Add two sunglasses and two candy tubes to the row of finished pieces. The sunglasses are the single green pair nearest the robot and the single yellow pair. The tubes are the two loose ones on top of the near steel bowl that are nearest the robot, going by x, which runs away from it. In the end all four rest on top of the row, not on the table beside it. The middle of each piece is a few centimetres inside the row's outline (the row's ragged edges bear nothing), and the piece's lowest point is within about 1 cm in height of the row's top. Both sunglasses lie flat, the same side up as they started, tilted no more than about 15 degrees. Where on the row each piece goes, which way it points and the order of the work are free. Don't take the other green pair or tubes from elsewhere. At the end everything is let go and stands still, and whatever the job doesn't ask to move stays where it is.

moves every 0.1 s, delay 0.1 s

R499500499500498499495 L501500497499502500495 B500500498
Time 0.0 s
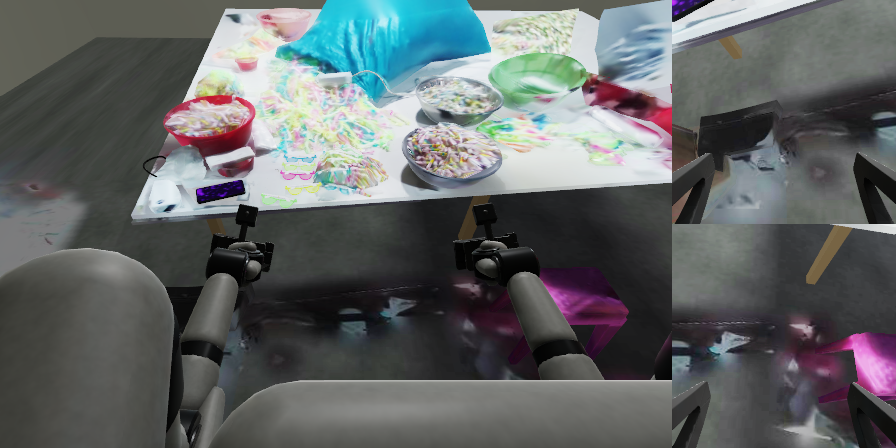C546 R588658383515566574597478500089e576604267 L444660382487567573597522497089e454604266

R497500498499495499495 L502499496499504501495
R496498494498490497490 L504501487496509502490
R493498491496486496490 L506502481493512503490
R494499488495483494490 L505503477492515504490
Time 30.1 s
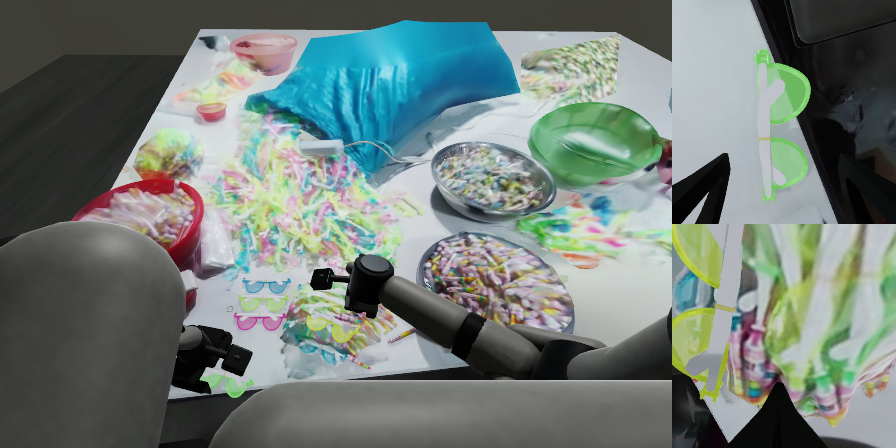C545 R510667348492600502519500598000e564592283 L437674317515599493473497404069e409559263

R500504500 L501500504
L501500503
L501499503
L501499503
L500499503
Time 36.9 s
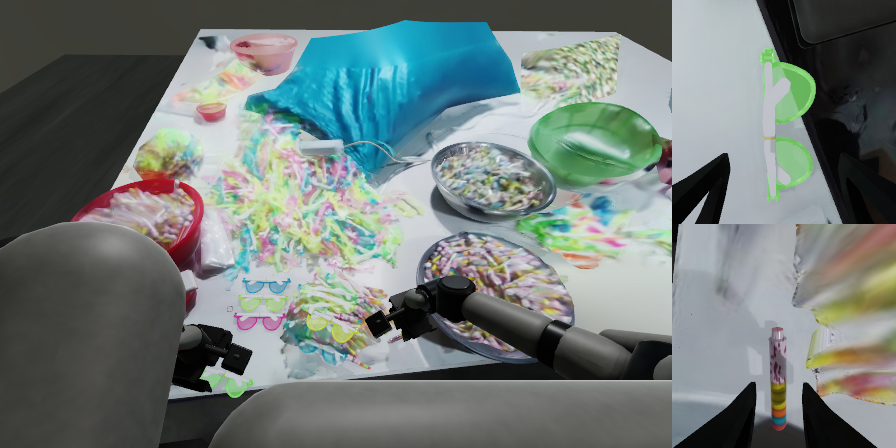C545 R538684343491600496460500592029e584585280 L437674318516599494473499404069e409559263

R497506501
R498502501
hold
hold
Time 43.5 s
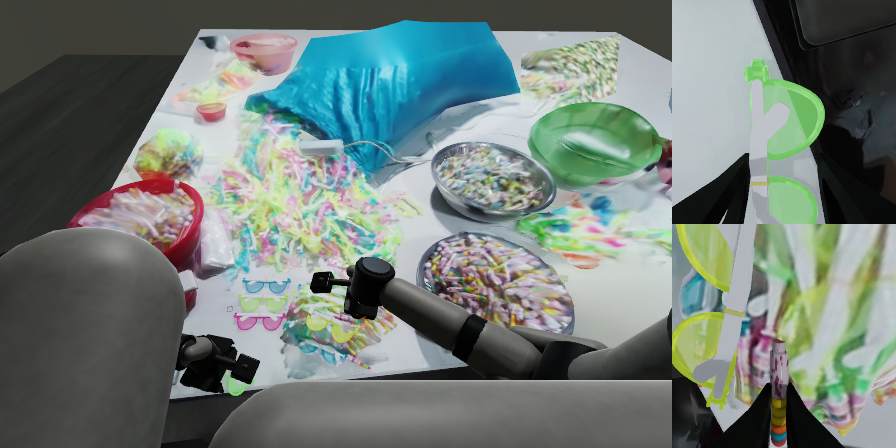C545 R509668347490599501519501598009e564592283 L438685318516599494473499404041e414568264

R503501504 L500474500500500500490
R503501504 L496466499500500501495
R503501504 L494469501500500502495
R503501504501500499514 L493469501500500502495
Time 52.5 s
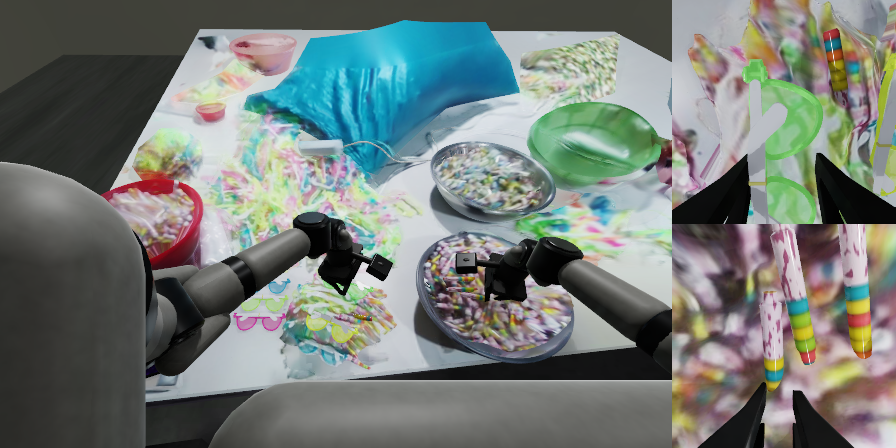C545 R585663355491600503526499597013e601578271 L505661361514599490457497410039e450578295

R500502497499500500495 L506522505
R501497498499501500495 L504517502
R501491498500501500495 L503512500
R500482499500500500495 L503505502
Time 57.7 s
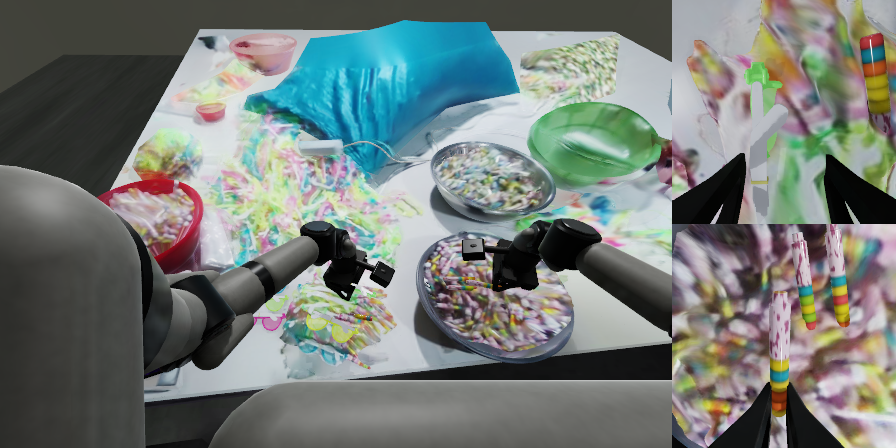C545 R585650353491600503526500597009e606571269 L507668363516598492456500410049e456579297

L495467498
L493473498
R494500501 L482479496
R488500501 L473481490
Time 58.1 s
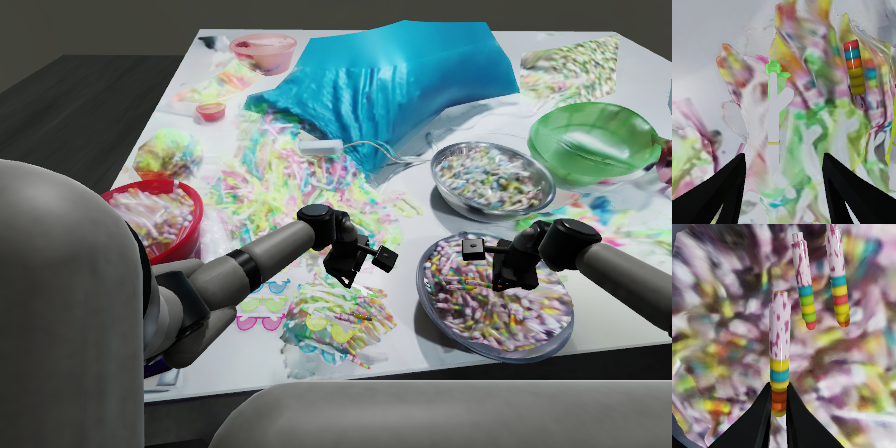C545 R585650353492600503526500596009e606571269 L507656364516598493455501411049e449576296

R488500501 L474488490
R478501501 L470494492
R473503500 L467497489
R464502501 L462496487
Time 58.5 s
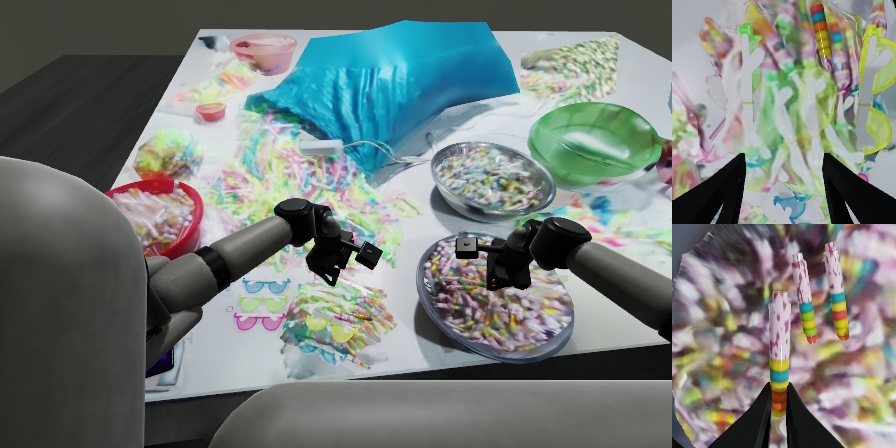C545 R580650353491600503528500596009e605572270 L497651362516599493456501410049e440573293

R476500502 L471500490
R475500503 L473499491
R470501503 L473497490
R458502501 L465496489
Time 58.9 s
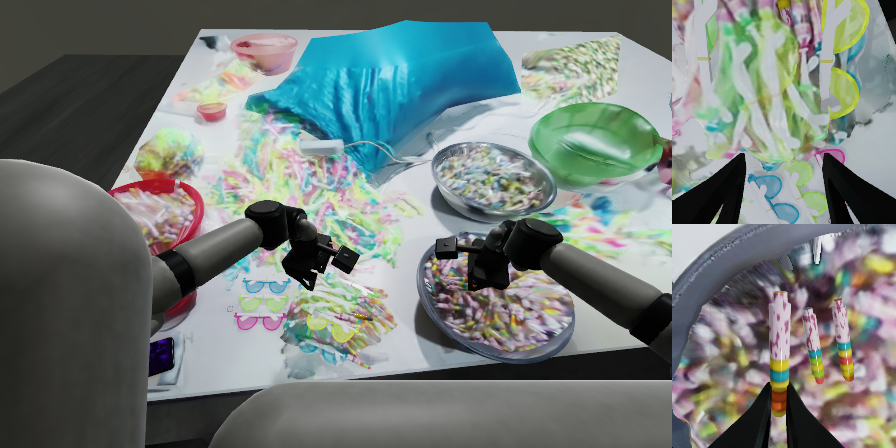C545 R570651354492600503528500596009e601575273 L486650358515599492456499410049e432570289

R471502501 L471499493
R475500503 L473499491
R471501503 L473497489
R461502502 L464495489
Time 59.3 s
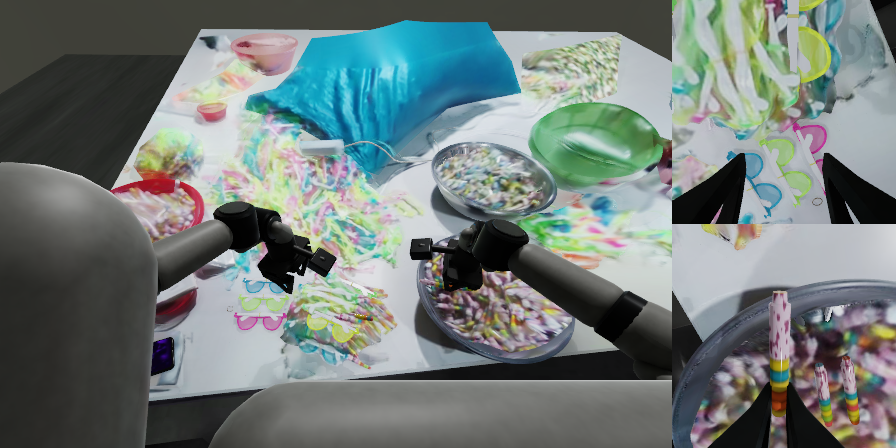C545 R558651354491600503527500596009e596578276 L475649356515599492456499410049e425566285

R471503501 L472498493
R474501503 L475498492
R472502503 L474497489
R461502501 L463496488
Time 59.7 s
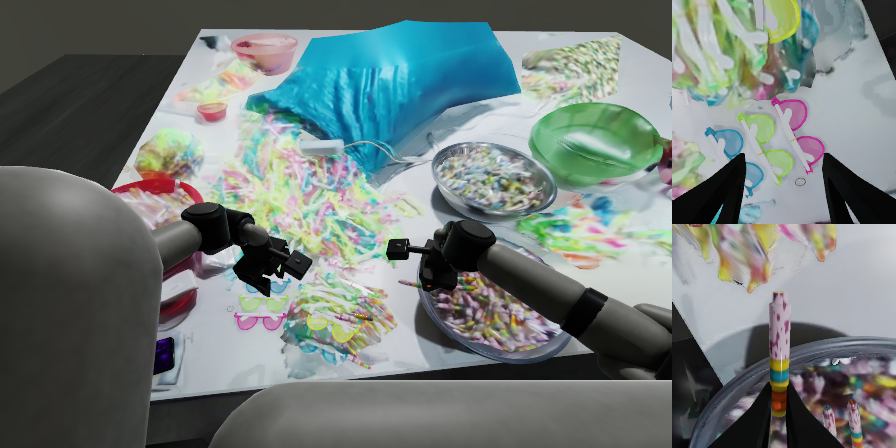C545 R546652355491600503527500596009e590580280 L463648353515599492456499410049e420562281

R470502500 L472497492
R474501503501500500500 L476498491
R472502503 L475497490
R461502502 L466496489
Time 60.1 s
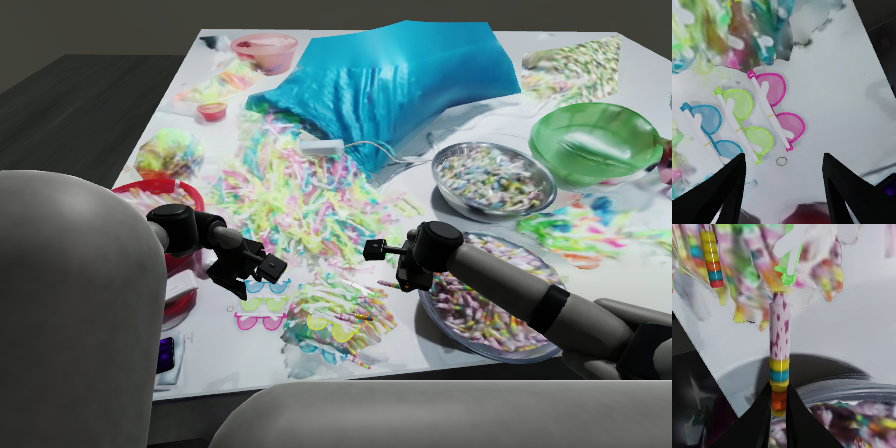C545 R535653355490600502528500596009e583583284 L452647350515599492456499410049e415557278

R470500501 L474497493
R473499504 L477499492
R472501504 L478500491
R461502502 L474498491
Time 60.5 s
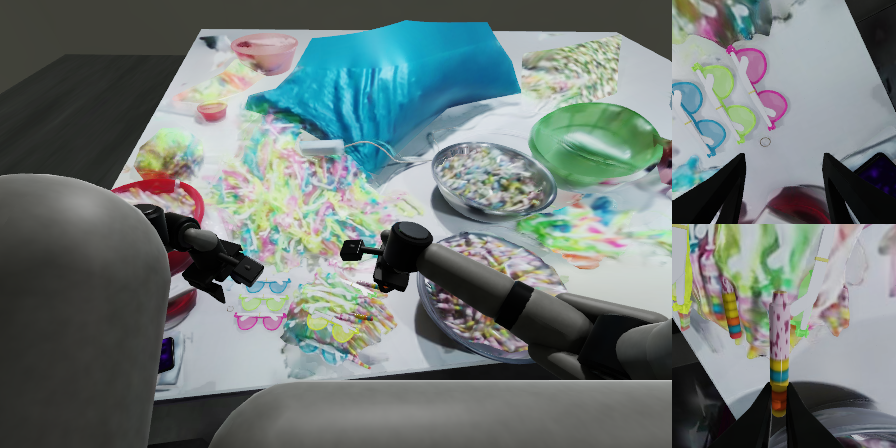C545 R523653355490599502528501596009e575584287 L443645348515599492455499411049e412553275

R470500501e479498510 L480499494
R474500504e479497510 L484499494
R471501504 L484499493
R470502501 L485499494
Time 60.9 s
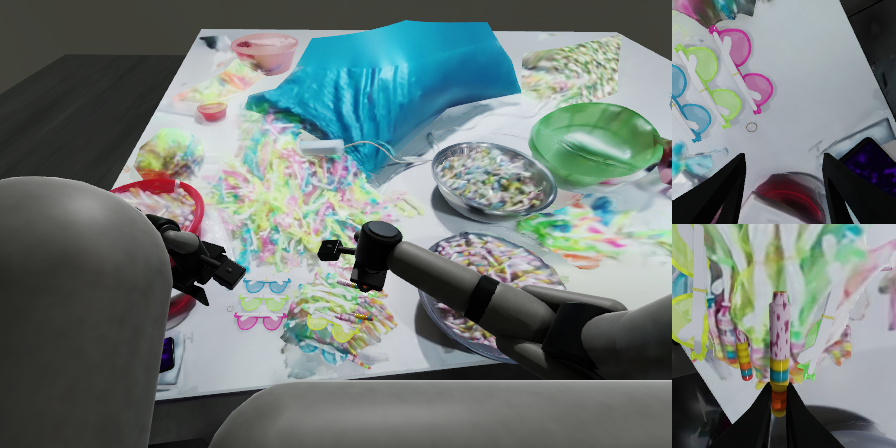C545 R512654355491600502528501596009e567584291 L435644346515599492455499411049e410551273

R470505500 L486499496
R478512503501500499500 L492500496
R486511500 L495500496
R490512500 L497500497
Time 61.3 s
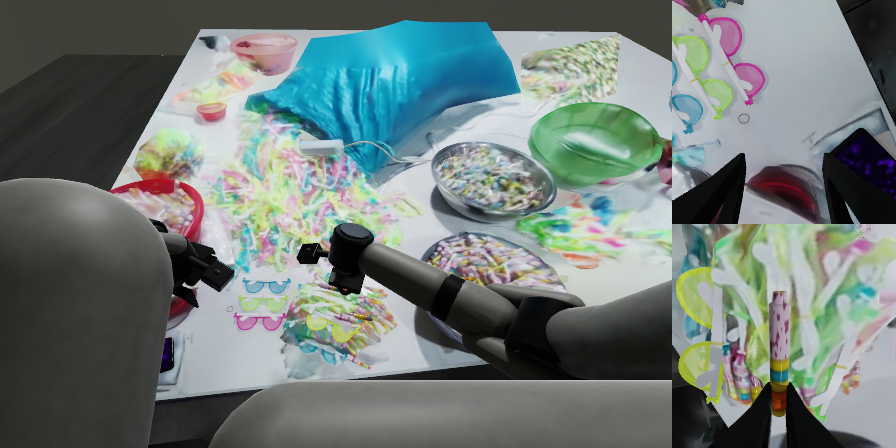C545 R502657355490600501528502596009e557585293 L431644345515599492455499410049e410550272

R494514503 L499500498
R495514503
R496514499
R498510502
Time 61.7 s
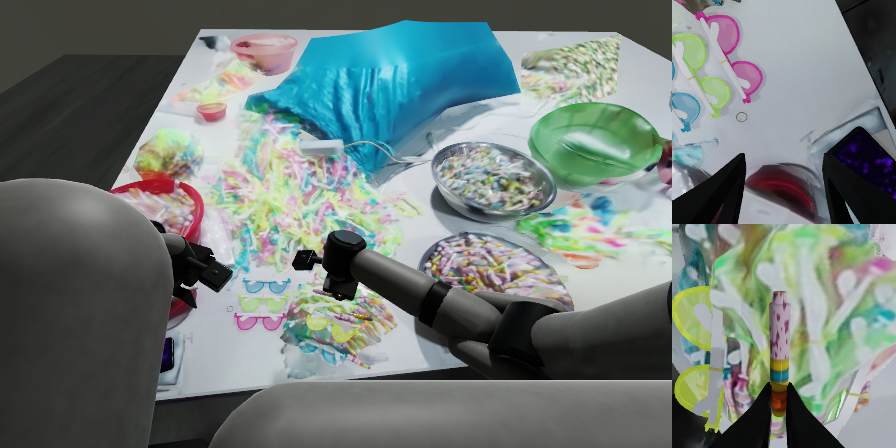C545 R500662355490600501528502596009e553586292 L430644345515599492456499410049e410550272

R500509503
R500509501
R500509501
R500508501
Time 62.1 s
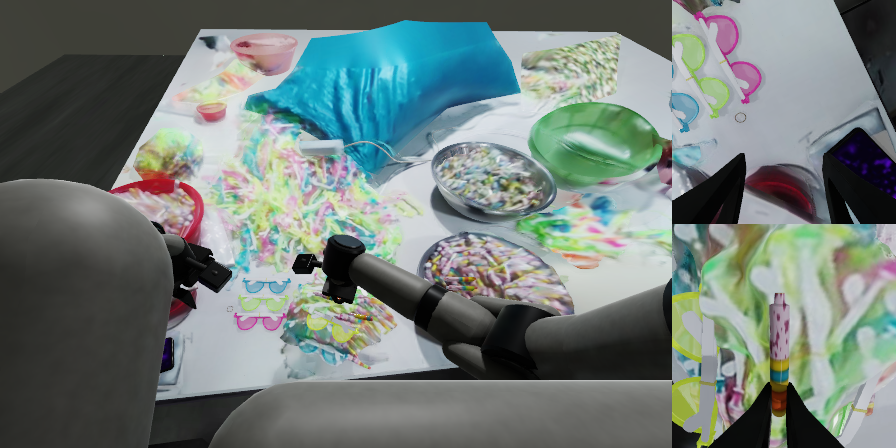C545 R499666355490599501528502596009e552587291 L430644344515599491456499410049e409549272

R500508502
R500505502
R500502501
R499500502
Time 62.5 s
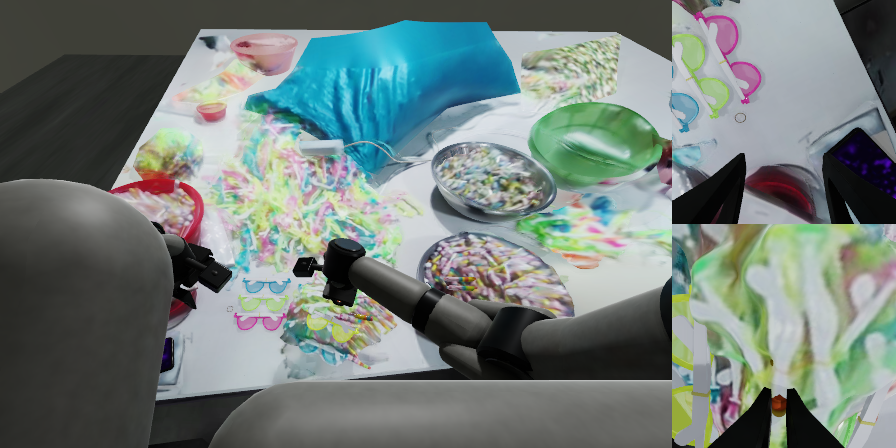C545 R500668355490599501528502596009e551588291 L430644344515599491456499410049e409549272

R499500502
hold
hold
hold
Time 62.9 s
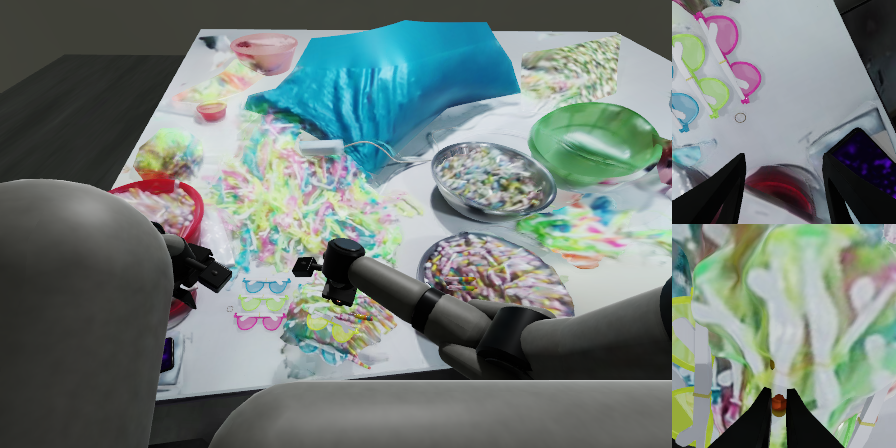C545 R499668355490599501528502596009e550588291 L430644344515599491456499410049e409549272

hold
R500501500501500500514
R500500500501500500510
R500500500500500500506
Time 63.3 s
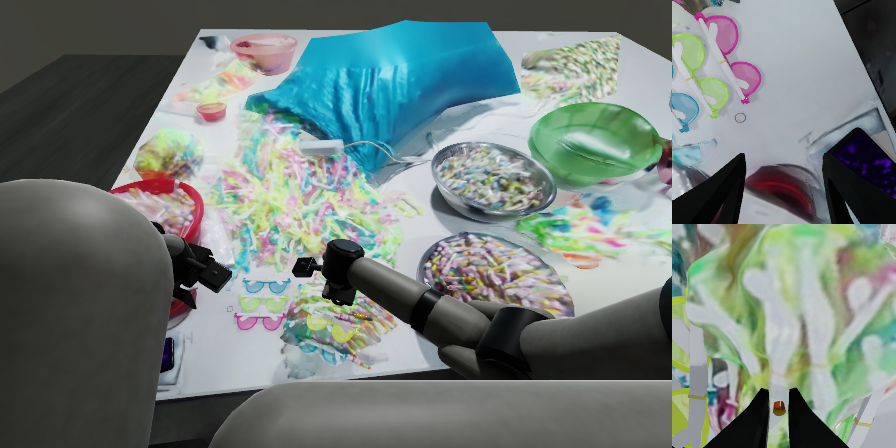C545 R499668355491600502528501596015e550588291 L430644344515599491456499410049e409549272

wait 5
R500494500
R500490500
R501476501
R503467499
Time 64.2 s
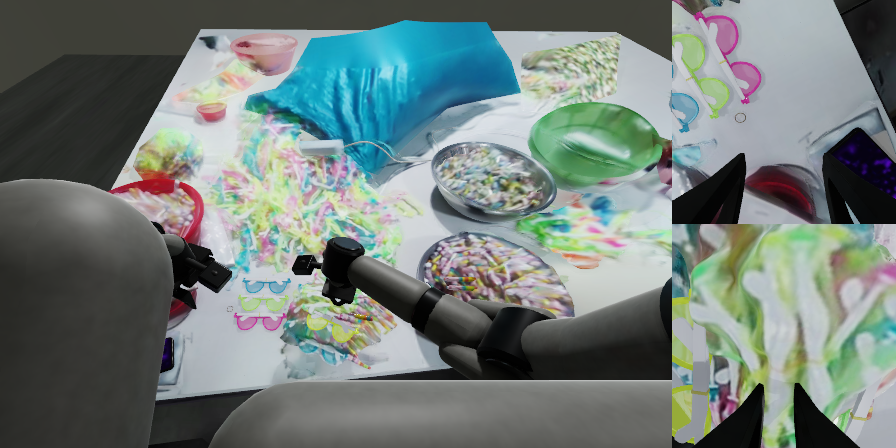C545 R499666356490599503528500596018e552587291 L430644344515599491456499410049e409549272

R510461500
R518461500
R522467499
R521473497
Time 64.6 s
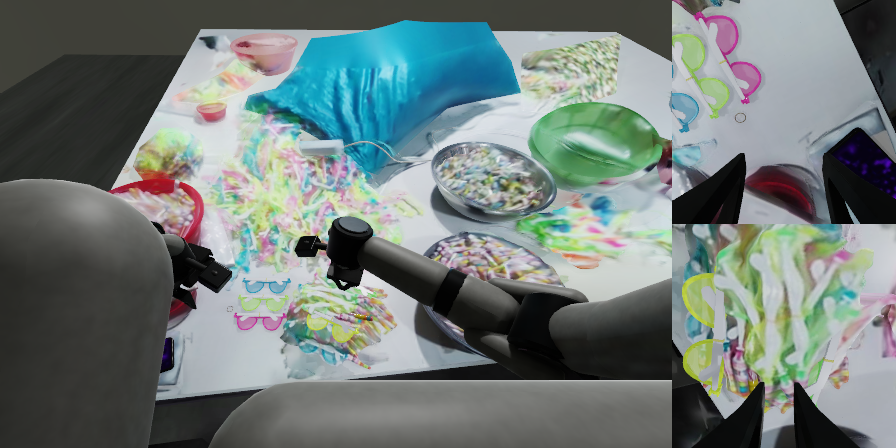C545 R503650357490599504528499596018e560583294 L430644344515599491456499410049e409549272

R515479496
R511483496
R507489496
R505494495
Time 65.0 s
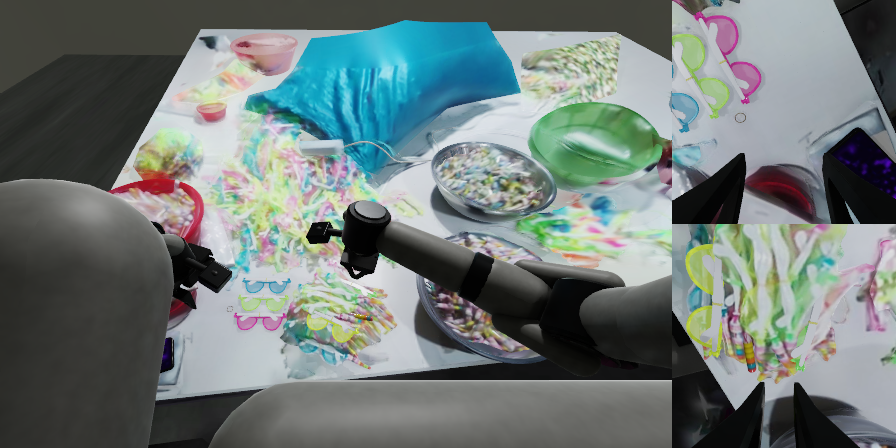C545 R509642357491599504528498596018e567579296 L430644344515599491456499410049e409549272

R502499494
R500501494
R499501494
R498501494
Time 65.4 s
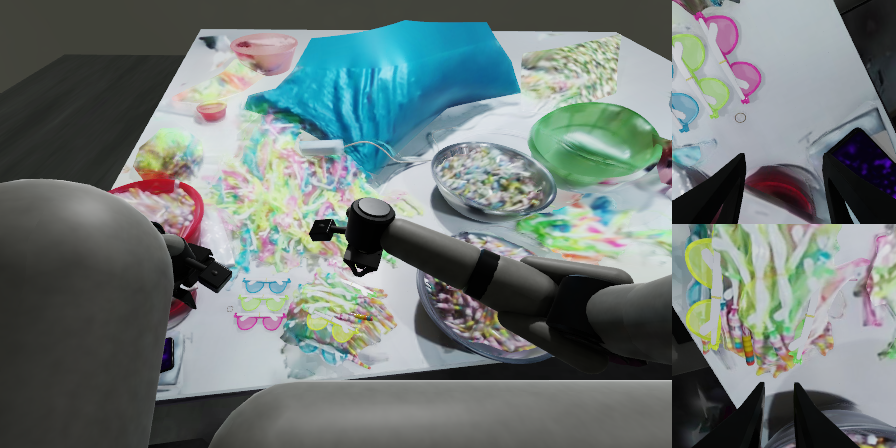C545 R510640357491600504528498596018e568578296 L430644344515599491456499410049e409549272

R498501494
R498501494
R499501495
R499501495
R499500497
R499500497
R499500497
R499501497
R499501497
R500500498
R500500498
R500500498
R500500498
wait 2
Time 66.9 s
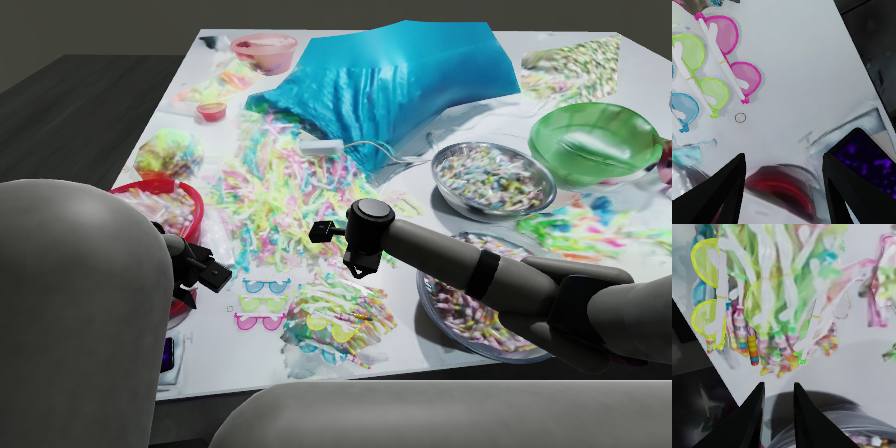C545 R510641356491600503528499596018e568577296 L430644344515599491456499410049e409549272

hold
hold
hold
hold
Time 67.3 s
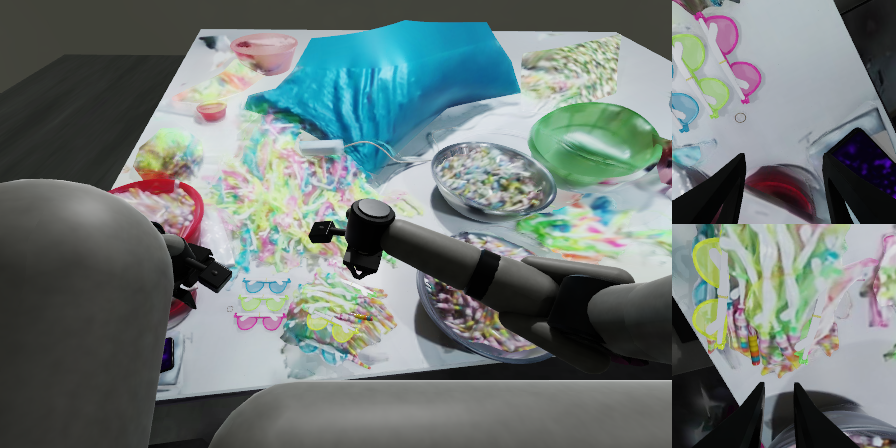C545 R510641356491600503528500596018e569577296 L430644344515599491456499410049e409549272

hold
hold
hold
hold
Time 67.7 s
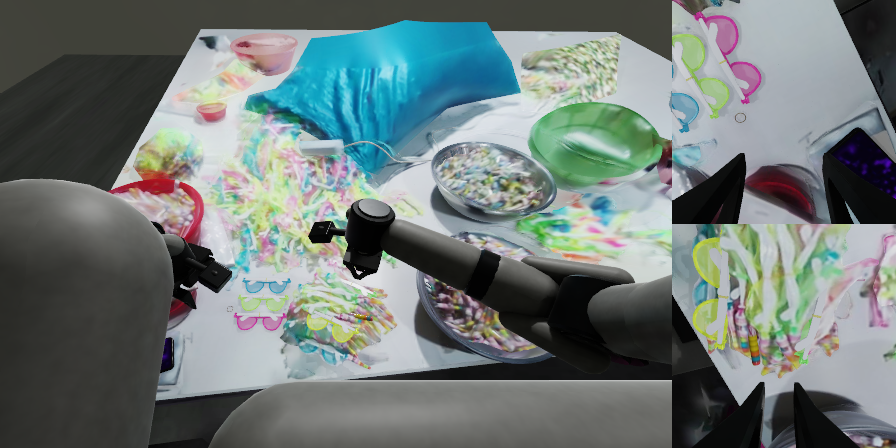C545 R510641356491600503528500596018e569577296 L430644344515599491456499410049e409549272

hold
hold
hold
hold
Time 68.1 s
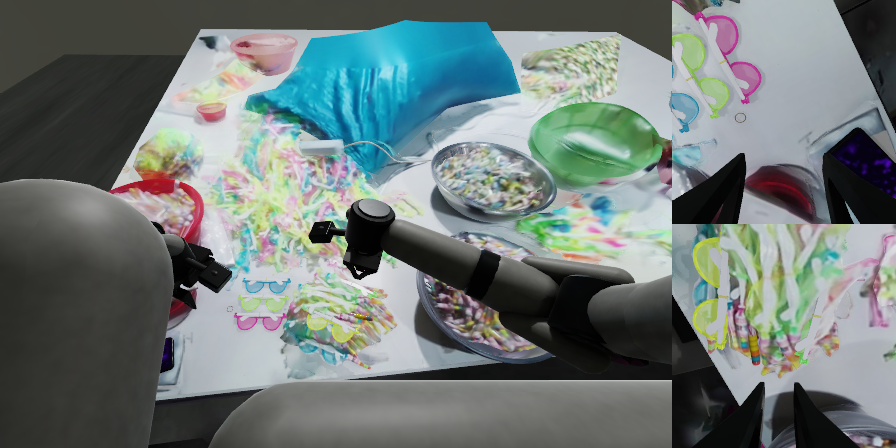C545 R510641356491600503528500596018e569577296 L430644344515599491456499410049e409549272

done
